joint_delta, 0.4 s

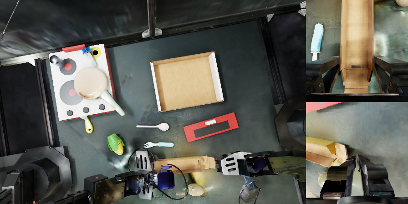R joints 12 0 53 2 10 -76, -64 -142 19, -10 43 -90, -11 -90 -42, 0. L joints -6 11 41 10 8 -11, -46 70 12, -4 -50 -87, -100 9 -1, 47. Camera 131 54 767, 7 -2 -100, -19 -98 0

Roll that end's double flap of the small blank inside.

R492480453494539484515 L500500500500500500490
